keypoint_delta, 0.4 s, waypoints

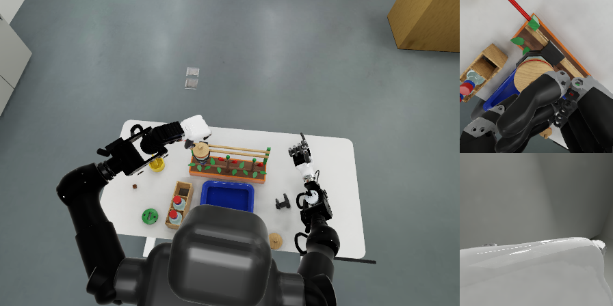R 312 1003 569, -11 -76 64, 16 62 77, 93, tips -36 103 194, -26 217 186, -41 131 146, -61 134 136, -82 139 129. L -97 911 494, 12 98 -14, 80 -1 61, 38, tips 52 107 186, 56 180 197, 56 125 144, 76 130 135, 97 134 126. Camera 1180, 1 90 44, 100 -2 0

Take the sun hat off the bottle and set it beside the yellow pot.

L504531496496499494502499501
